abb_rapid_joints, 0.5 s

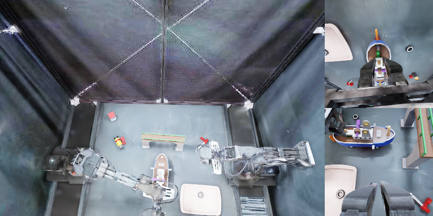R joints -2 -42 46 1 50 0, 1 -202 205, 0 57 -82, 100 -1 -1, 4. L joints -19 29 -11 4 73 72, -131 6 74, 9 -1 -100, 5 100 -1, 22. Camera -222 6 1251, 44 0 -90, 2 -100 1
T_ROB_R: MoveAbsJ [-1.9,-42.2,46.2,0.7,50.0,0.4], vmax, fine, tool0;
T_ROB_R: g_MoveTo 3.7;
T_ROB_L: MoveAbsJ [-18.6,28.8,-11.2,4.4,73.2,72.3], vmax, fine, tool0;
T_ROB_L: g_MoveTo 21.8;

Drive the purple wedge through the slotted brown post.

T_ROB_R: g_MoveTo 3.9;
T_ROB_L: MoveAbsJ [-18.6,28.9,-11.4,4.2,73.3,72.4], vmax, fine, tool0;
T_ROB_L: g_MoveTo 36.5;
